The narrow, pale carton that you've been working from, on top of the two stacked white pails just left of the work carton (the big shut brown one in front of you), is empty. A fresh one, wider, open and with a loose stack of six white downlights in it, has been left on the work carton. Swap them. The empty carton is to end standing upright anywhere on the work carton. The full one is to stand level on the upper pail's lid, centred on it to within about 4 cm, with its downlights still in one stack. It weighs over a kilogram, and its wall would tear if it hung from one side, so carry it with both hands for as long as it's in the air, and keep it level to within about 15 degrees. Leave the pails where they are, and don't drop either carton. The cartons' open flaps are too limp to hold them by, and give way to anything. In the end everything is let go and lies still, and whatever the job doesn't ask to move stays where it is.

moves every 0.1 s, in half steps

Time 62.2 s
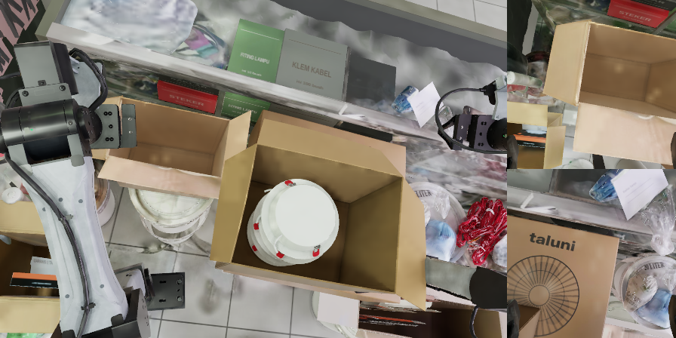C569 R639649330500587548600498505098 L461651319497589546600499509098

L498510502502502500460
L498518504504502502460
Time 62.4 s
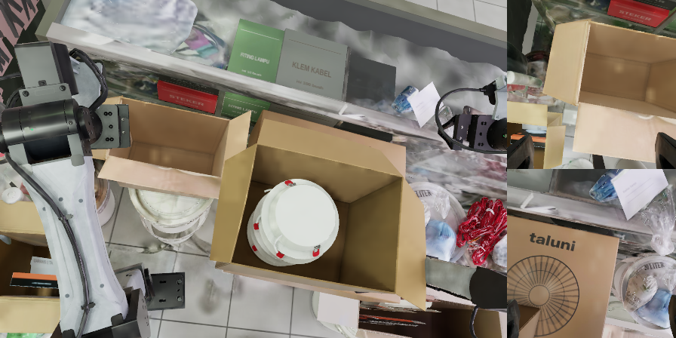C569 R639649330500587548600498505098 L461651319497589546600499509078

L493540508510506503466
L491550513518508505485
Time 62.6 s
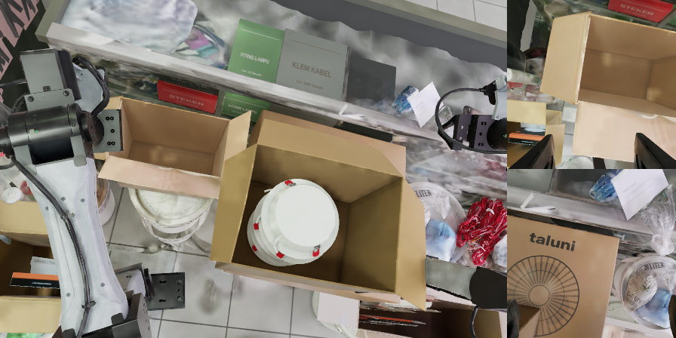C569 R639649330500587548600498505098 L461657318497589545600499508048

L487556519524512508492
L488554529530514508500
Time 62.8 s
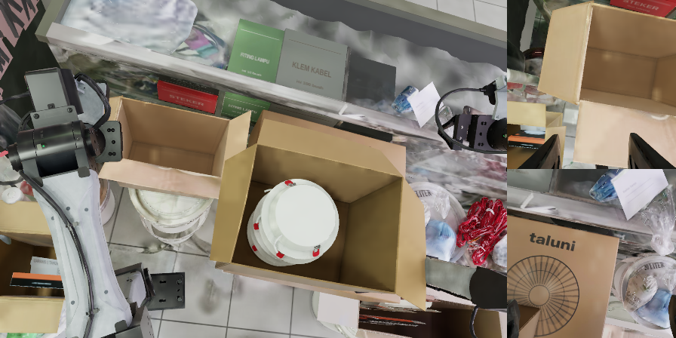C569 R639649330500587548600498505098 L460664318497588546600500507044

L485552537534516508500
L487552539535518510500
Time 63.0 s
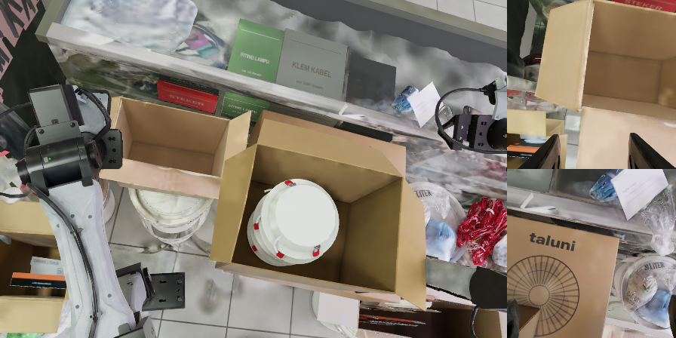C569 R639649330500587548600498505098 L459671318497587550600501505044

L487548543535518510500
L489542545535518510500
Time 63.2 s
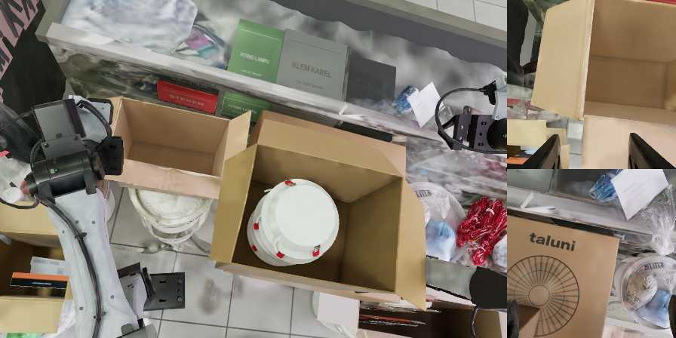C569 R639649330500587548600498505098 L458677319497585553600501503044

L491518543532514508500
L491512543530514508500
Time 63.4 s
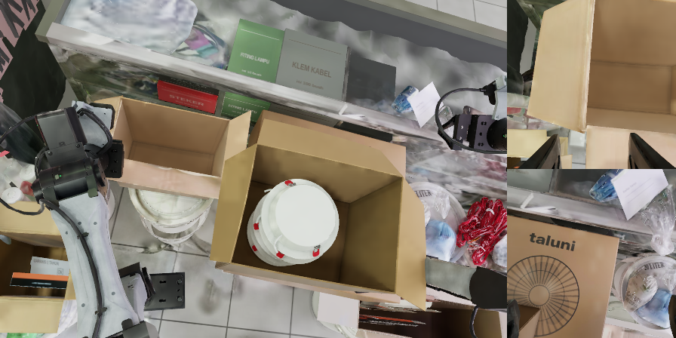C569 R639649330500587548600498505098 L457682321498582558600503500044

L493506542528512508500
L494512536524512508500
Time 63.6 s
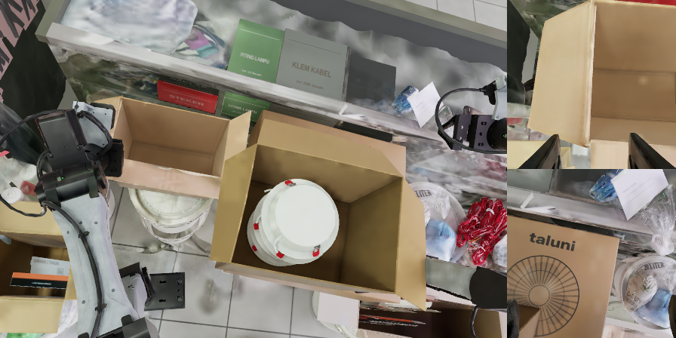C569 R639649330500587548600498505098 L457685323498579561600504498044

L496510530520510505500
L496498526518508505500
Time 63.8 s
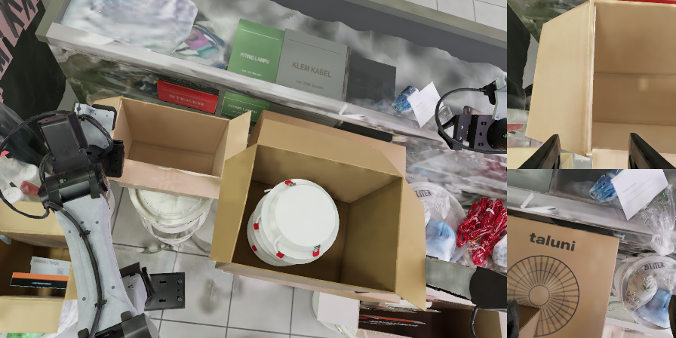C569 R639649330500587548600498505098 L456687324498578563600505497044

L498496526516508503500
L500498524514508503500
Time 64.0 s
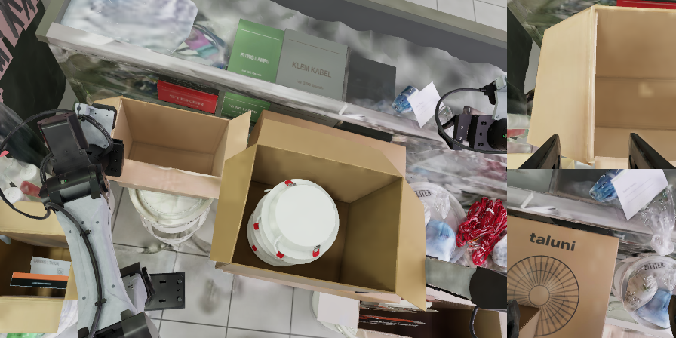C569 R639649330500587548600498505098 L456687326498576565600506496044

L500504522512506503500
L501510520510506503500
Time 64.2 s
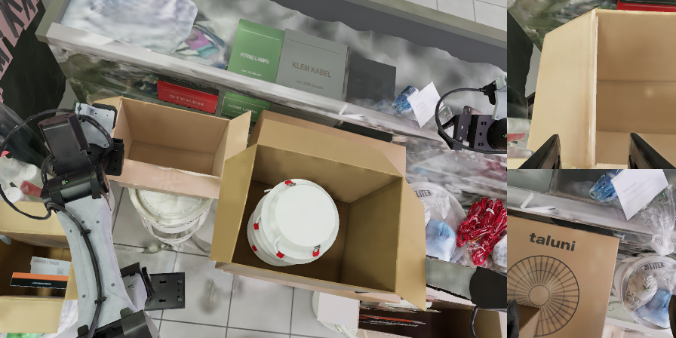C569 R639649330500587548600498505098 L456687326498575566600507496044

L501510520508506503500
L500508522508506503500
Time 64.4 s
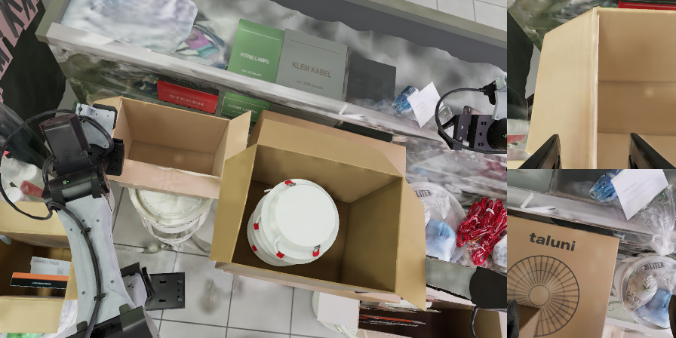C569 R639649330500587548600498505098 L456689327497575567600507496044

L503502518508506501500
L503500514508506501500
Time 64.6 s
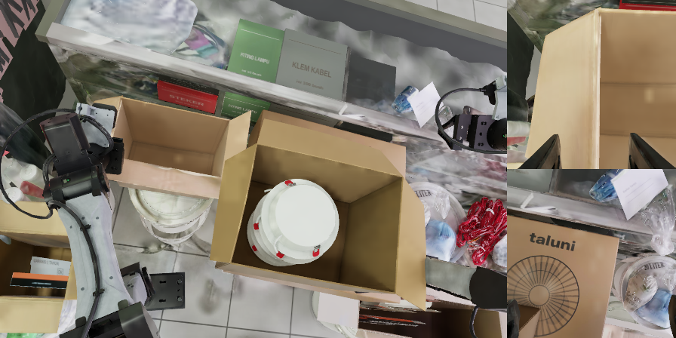C569 R639649330500587548600498505098 L455690328497574567600507496044

L503496510508506501500
L505496508506506500500
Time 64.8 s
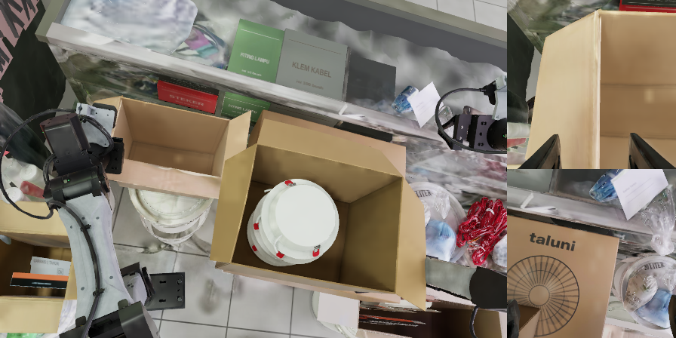C569 R639649330500587548600498505098 L455690328497574568600507496044

L505496508506506500500
L505496508504506500500
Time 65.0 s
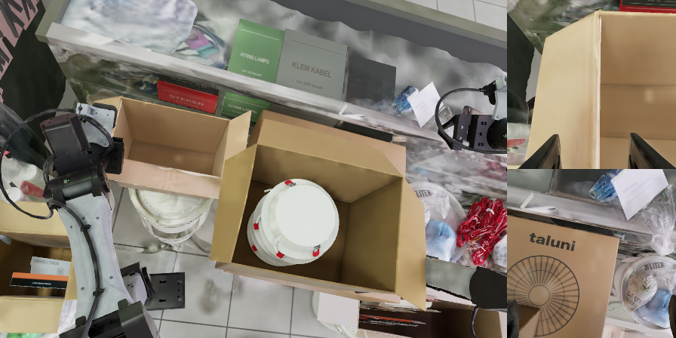C569 R639649330500587548600498505098 L455690329497574568600507496044

L506496506504506500500
L506496506504506500500
L506496506504506500500
L506496506504506500500
L506496506504506500500
L506496506504506500500
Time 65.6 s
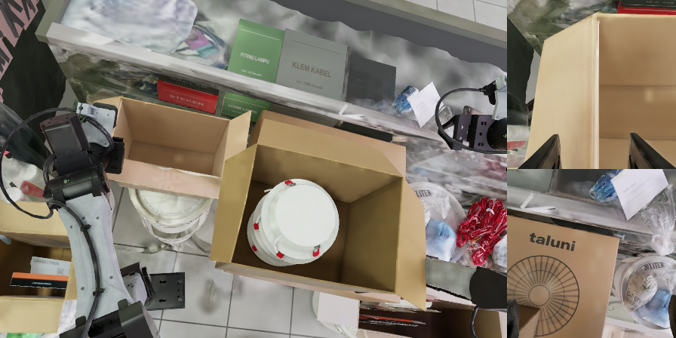C569 R639649330500587548600498505098 L456689329498573568600507495044

L504498504
hold
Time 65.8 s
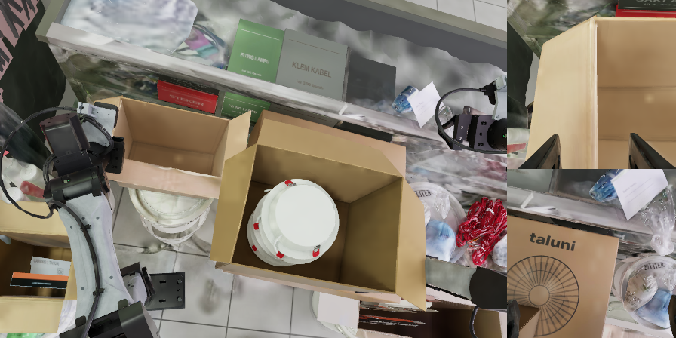C569 R639649330500587548600498505098 L456689329499572569600508494044

hold
hold
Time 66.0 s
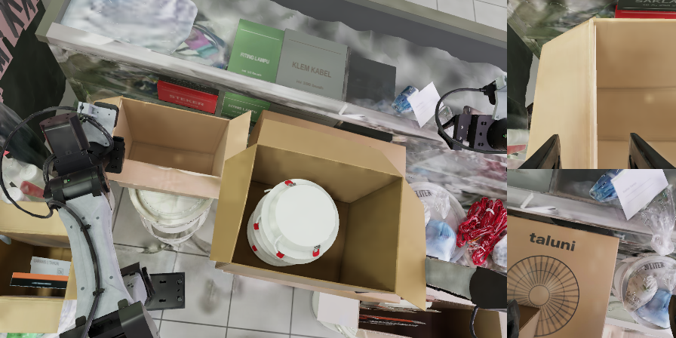C569 R639649330500587548600498505098 L456689329499572569599508493044

hold
L501508508
L501514514
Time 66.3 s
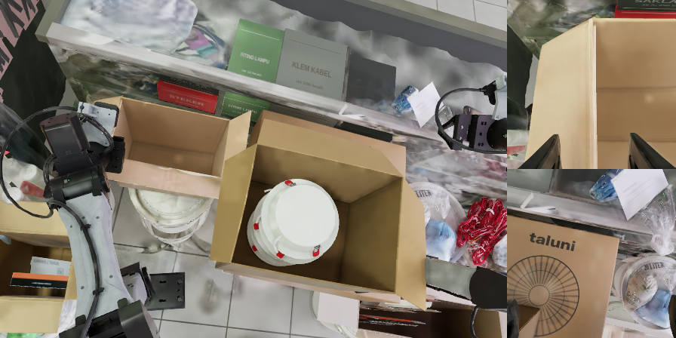C569 R639649330500587548600498505098 L456690330499572569599508493044

L500532530
L501544544
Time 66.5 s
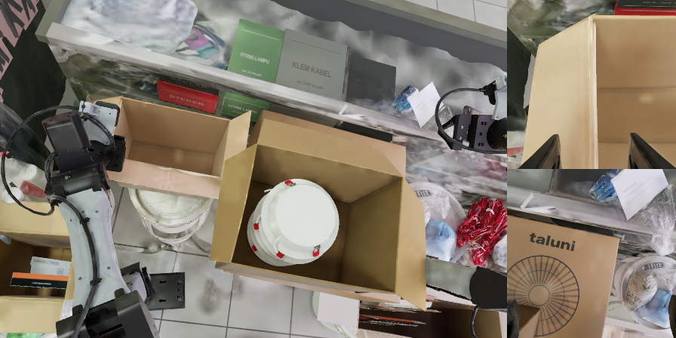C569 R639649330500587548600498505098 L456691331500573569599507493044

L500552556
L496550560504494502500
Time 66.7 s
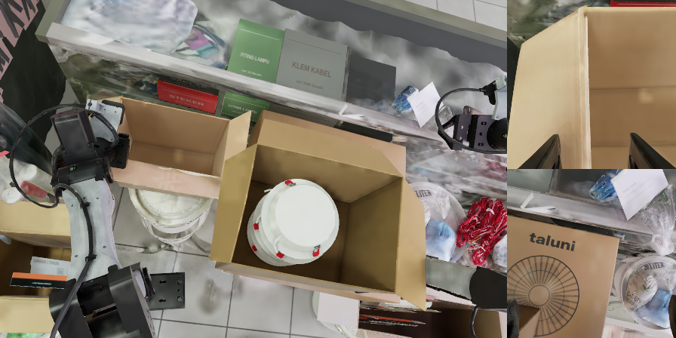C569 R639649330500587548600498505098 L457699335502574567599506490044

L490532551508492505500
L489516543508492505500
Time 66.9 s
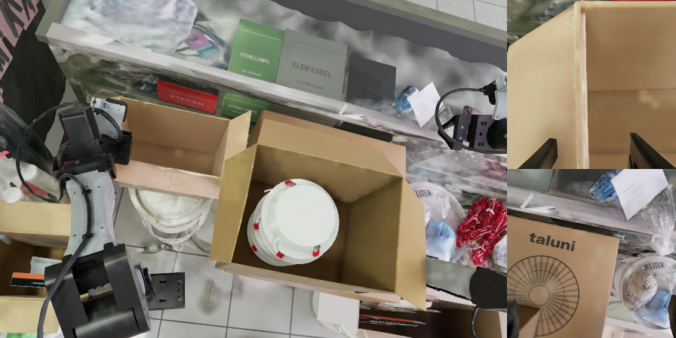C569 R639649330500587548600498505098 L458702338502575566599506490044

L488498529508492505460
L489492517506492502460
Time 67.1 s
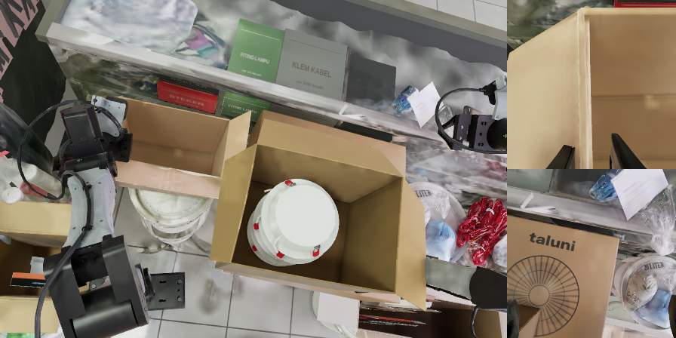C569 R639649330500587548600498505098 L457703340502574568599507491022

L489490511504494502478
L496494506
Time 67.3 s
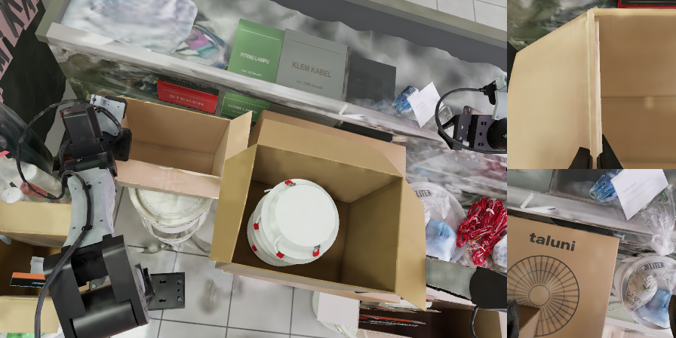C569 R639649330500587548600498505098 L457703341500573568599508492004

L496494506
L496494506
L496478506
L496462506
L496422506
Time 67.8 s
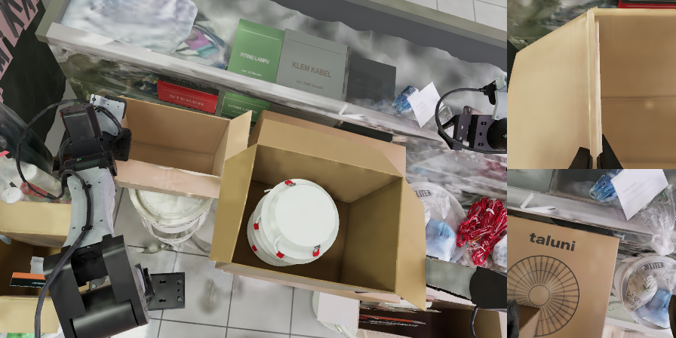C569 R639649330500587548600498505098 L456703340500574567599507492004

L497382508
L497354510508498501497
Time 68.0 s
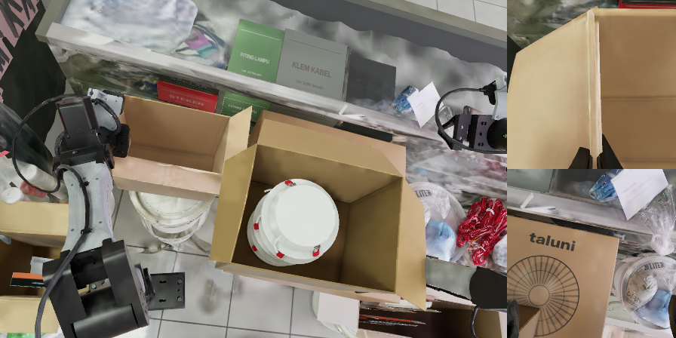C569 R639649330500587548600498505098 L456696341499575566599507492004

L499346508512498501497
L504398500508498499497
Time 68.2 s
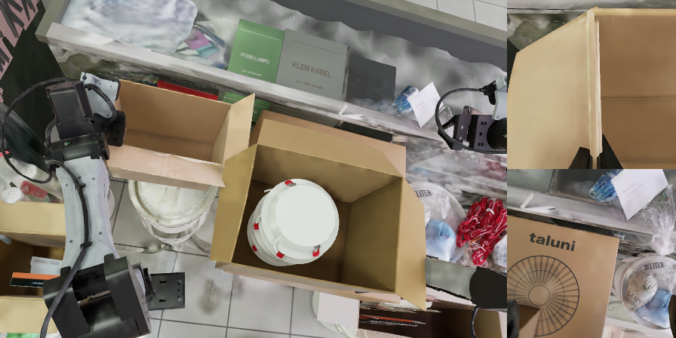C569 R639649330500587548600498505098 L455685343498572569599509493004

L507454492
L507494488
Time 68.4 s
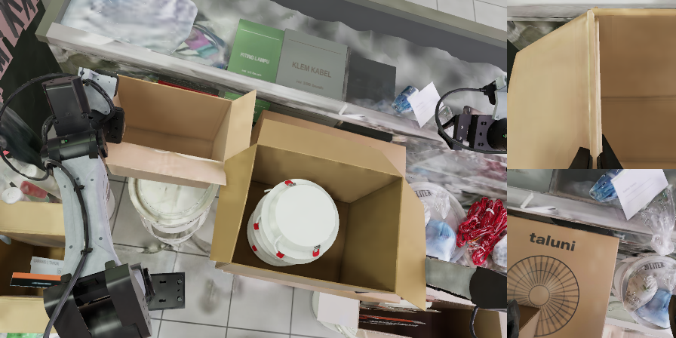C569 R639649330500587548600498505098 L455683342499573568599509493004

L507496492
L504490498
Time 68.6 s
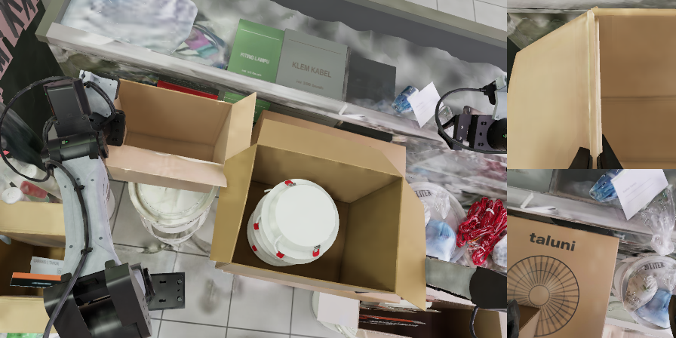C569 R639649330500587548600498505098 L456685341499574567599508492004

L502482502506498498497
L502480504508498499497
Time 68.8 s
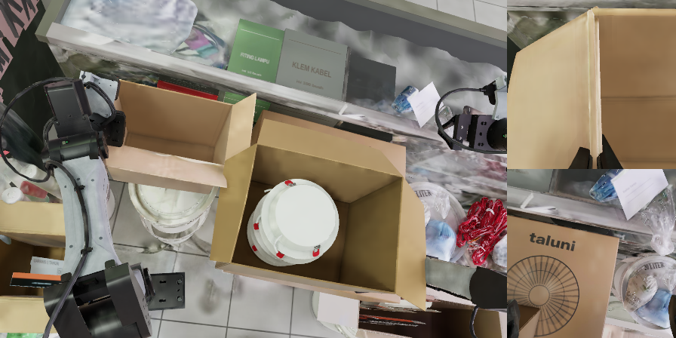C569 R639649330500587548600498505098 L456685341499575567599508492004

L502478504508498499497
L502478504508498499497
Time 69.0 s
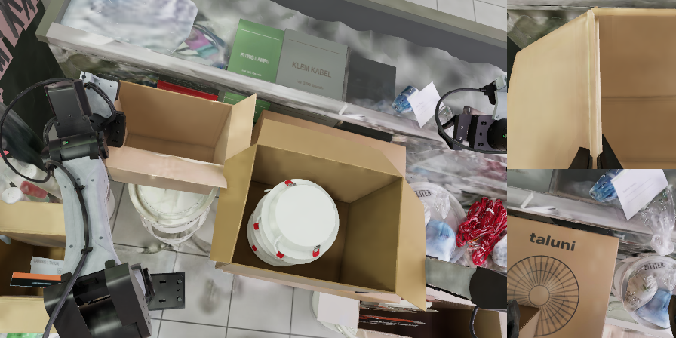C569 R639649330500587548600498505098 L456685341499575566599508492004

L502476506508498499497
L502476506508498499497
L502476506508498499497
L502476506508498499496
L502476506508498499497
L502476506508498499496
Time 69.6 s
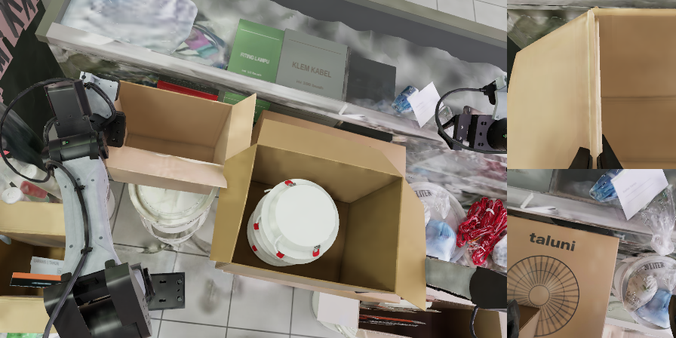C569 R639649330500587548600498505098 L456685341499575566599508493004

L502476506508498501497
L502478506508498501497
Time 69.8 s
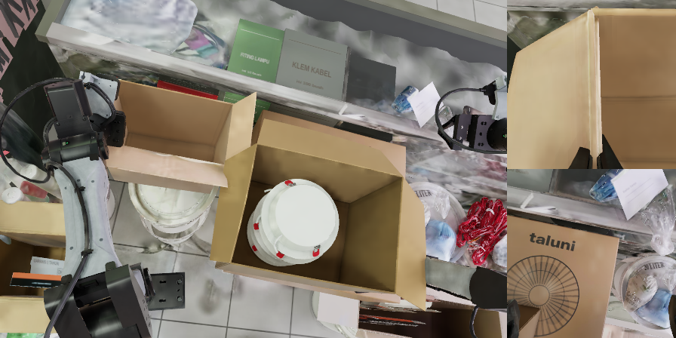C569 R639649330500587548600498505098 L456685341499574567599508493004

L500482506506500500497
L498486506
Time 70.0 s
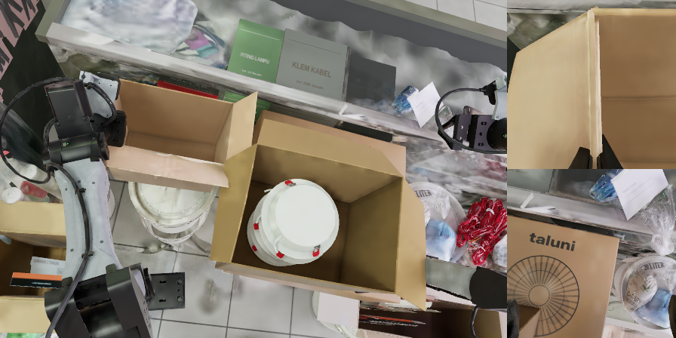C569 R639649330500587548600498505098 L456684341499574568599508493004

L498488506
L498488506
L498488506
L498488506
L498488506
L498488506
L500488506
L500488506
L500490506
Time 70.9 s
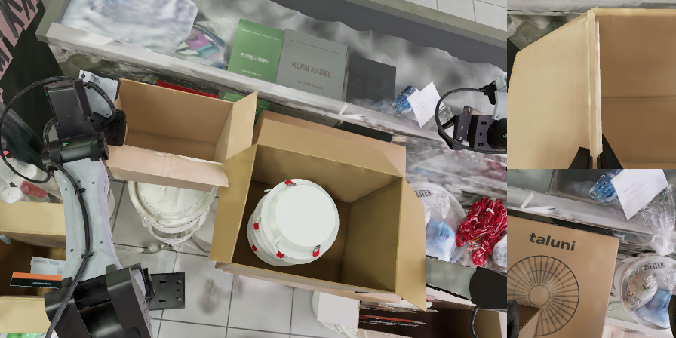C569 R639649330500587548600498505098 L456683341499573568599508493004

L500492506
L500492504
L500492504
L500492504
L500492504
L500492504
L500492504
L500492504
L500492504
L500494504
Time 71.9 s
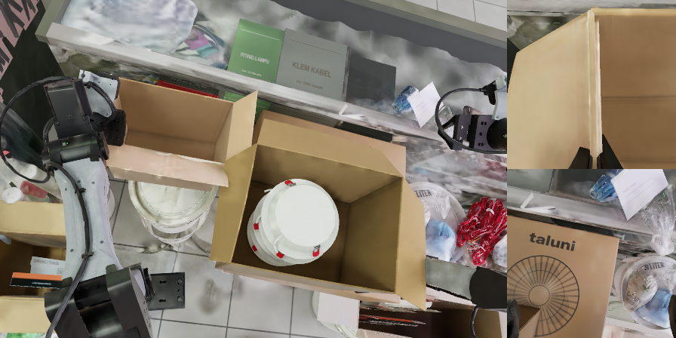C569 R639649330500587548600498505098 L456683341499573568599508493004

R493500491500496500460 L500476506
R487500485500492500460 L501458510
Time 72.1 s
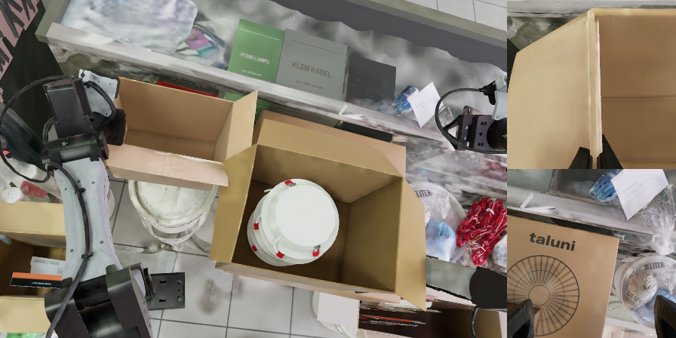C569 R639650330500588548600498505070 L456682342499573569599508493004

R476500470502486502465 L499434518500498498497
R467498460504480502485 L499426522
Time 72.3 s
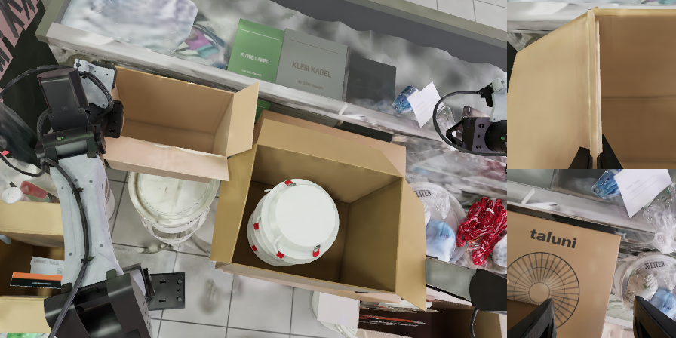C569 R638650328499588548600497507049 L455673344498570571599509494004

R457496451506476504492 L498432524490494495496
R464494463504480504500 L501474510486496495496
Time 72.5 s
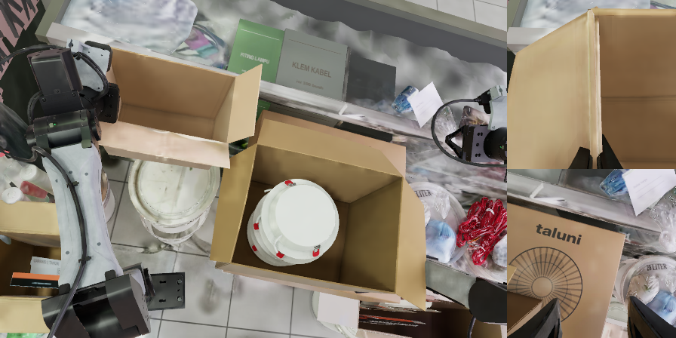C569 R636650325497587550599497512045 L455664348498568574599510495004

R462498465502480504500 L507486509480496493496
R460502463500478504500 L509484509478496493497
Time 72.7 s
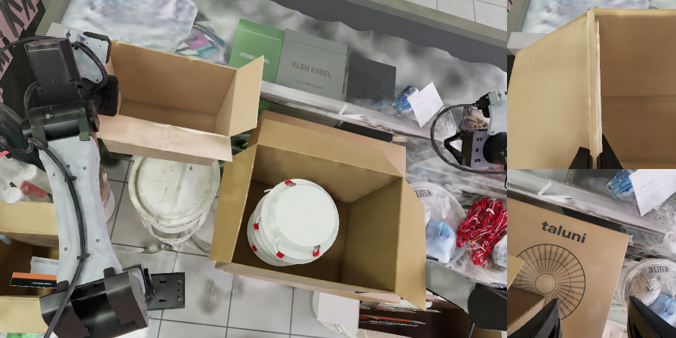C569 R634650323495586550599497516045 L456661349498569572600508495004

R455504455500476506500 L513464521478496495497
R465498461502480506500 L507472515484496497497
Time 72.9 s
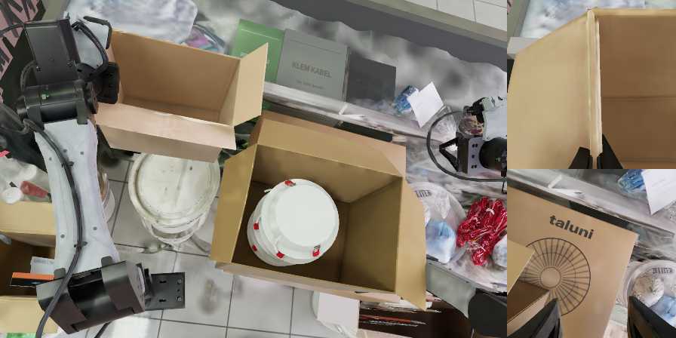C569 R631650320492586550598497521045 L457655352499570571600508494004

R463498459502480506500 L519476509484496497497
R459500457502478506500 L532484504480496497496
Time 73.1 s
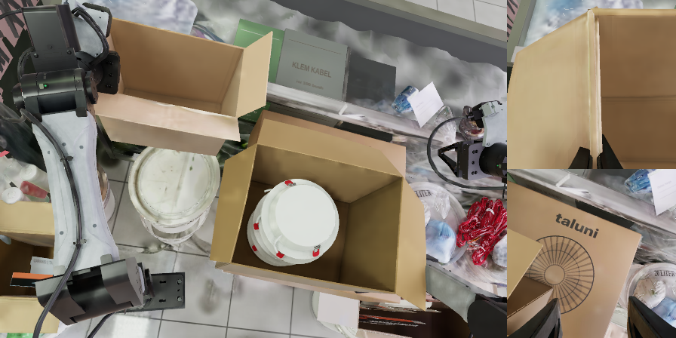C569 R629650317489586550597498524045 L458650353498570571600508495004

R453504451500476506500 L541478511480498497497
R448502442502472506500 L555478512482498497497
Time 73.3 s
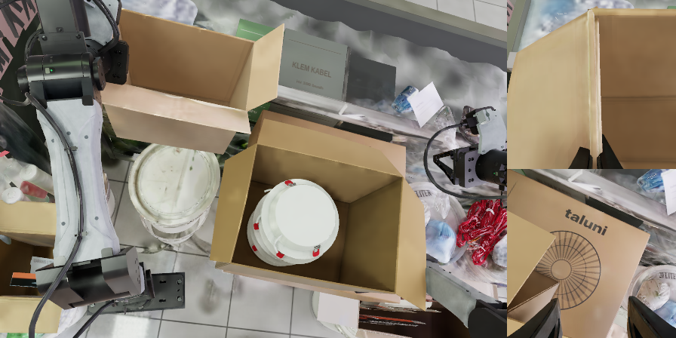C569 R626650314486585550595498530045 L463645355500571571600507493004

R444500436502470506500 L560484504482498497497
R455502449500474506500 L546504499482496499496
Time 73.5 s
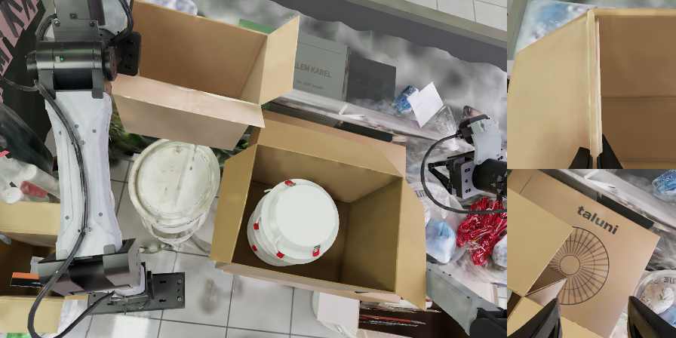C569 R623650311483585550594498535045 L467642356501571571599507492004

R454502445500474506500 L550512495482496499497
R448506440499472508500 L554516496482496501496
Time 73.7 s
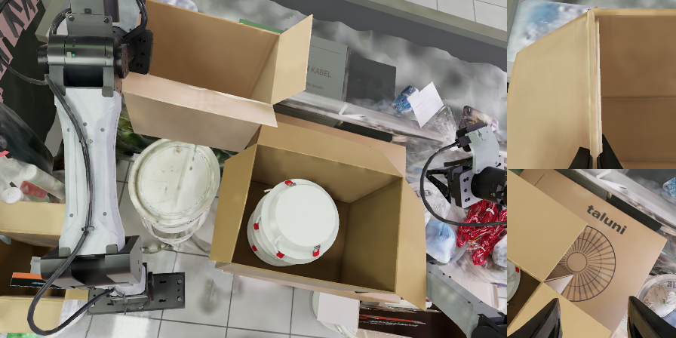C569 R619649306478584550590498543045 L473640356503572569599506490004

R439506430499468508500 L564514498484496503496
R441504426499470508500 L576510499488498501496
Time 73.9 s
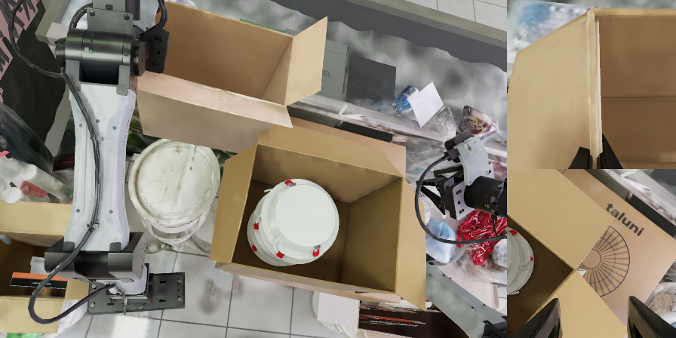C569 R613650301471583548585499553045 L480638356504573568599506488004

R445502426499472508500 L574516497488496503497
R453504431498476506500 L569518495490494503497
